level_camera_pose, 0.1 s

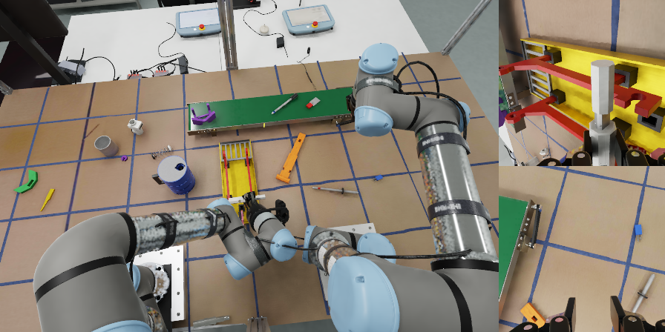R 349 714 486, 23 97 10, 37 1 -93, 35. L -32 909 281, -33 69 64, 9 70 -71, 23. Camera 1019, -2 91 42, 100 2 0
R587679371523597510537501407035 L492727320467569564509570429023

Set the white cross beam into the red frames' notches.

R587679371523597510536501407034 L493728319468569565508570429000
